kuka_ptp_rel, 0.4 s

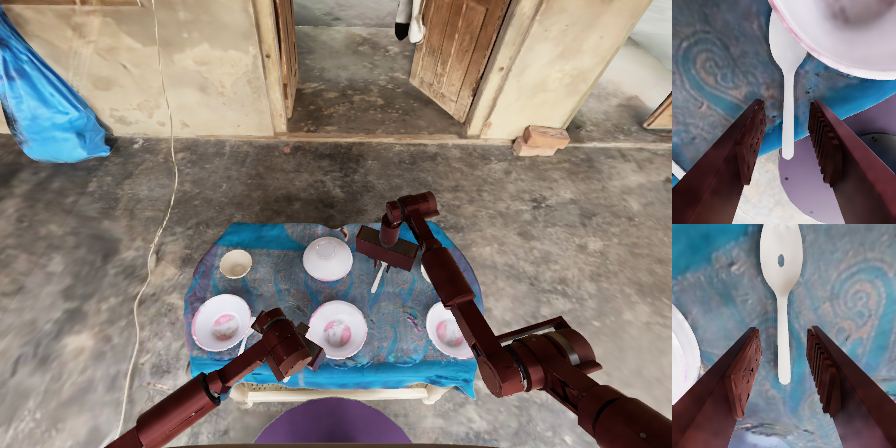R joints 142 -98 -103 -41 0 83 40, 594 -148 58, 11 -5 -99, -41 -91 0, 30. L joints 73 95 -36 -87 -3 91 -24, 345 91 60, 11 -6 -99, -52 -86 -1, 29. Base. Camera 105 -1 904, 61 -1 -79, 0 -100 1

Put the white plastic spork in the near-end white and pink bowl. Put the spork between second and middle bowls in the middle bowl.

R: PTP_REL {A1 1.61, A2 -0.32, A3 -0.24, A4 7.98, A5 -0.04, A6 -6.23, A7 0.31}
R: GRIP(28.1)
L: PTP_REL {A1 0.01, A2 0.00, A3 0.17, A4 5.69, A5 -0.66, A6 -5.52, A7 -0.01}
L: GRIP(27.6)
